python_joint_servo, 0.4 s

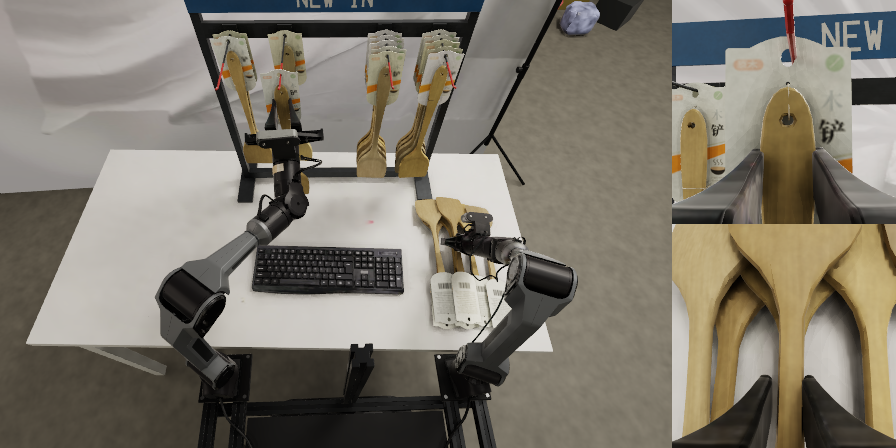R joints -28 105 -43 77 20 -87, 374 -345 42, 54 18 -82, 2 -98 -21, 16. L joints -36 97 -78 -48 -53 52, 471 137 473, 93 8 37, 9 -100 -1, 27. Camera -146 24 1016, 51 0 -86, 0 -100 0
right.servo_j([-0.492, 1.840, -0.757, 1.352, 0.357, -1.520])
right.gripper.move(0.016)
left.servo_j([-0.627, 1.690, -1.360, -0.839, -0.926, 0.905])
left.gripper.move(0.027)

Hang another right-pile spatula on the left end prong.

right.servo_j([-0.492, 1.840, -0.760, 1.337, 0.359, -1.506])
right.gripper.move(0.000)
left.servo_j([-0.505, 1.865, -1.604, -0.741, -0.747, 0.810])
left.gripper.move(0.000)
